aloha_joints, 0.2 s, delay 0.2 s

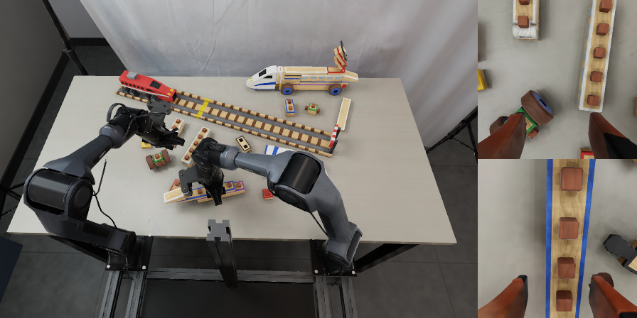R joints 55 117 -85 1 62 -45, 188 54 65, 2 -1 -100, 96 27 2, 51. L joints -16 86 -55 -3 45 4, 316 210 132, 33 -10 -94, -28 -96 1, 50. Camera -192 -49 903, 50 3 -86, 3 -100 -2
[-0.285, 1.498, -0.957, -0.055, 0.779, 0.071, 0.50, 0.953, 2.044, -1.477, 0.024, 1.082, -0.780, 0.51]

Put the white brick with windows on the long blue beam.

[-0.399, 1.737, -1.111, -0.038, 0.751, 0.039, 0.51, 0.830, 1.895, -1.449, 0.037, 1.089, -0.713, 0.51]
